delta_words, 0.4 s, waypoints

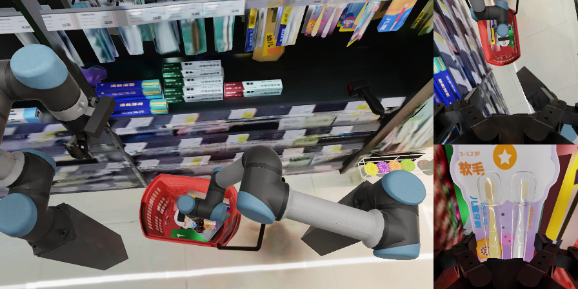R -77 1506 329, 22 98 -1, 13 -2 99, 81. L -313 700 356, 1 100 0, -27 0 -96, 85. Camera 1024, -1 90 44, 100 1 0

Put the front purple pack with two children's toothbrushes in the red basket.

R down 43 away 1 tipaway 0 close 36 L right 0
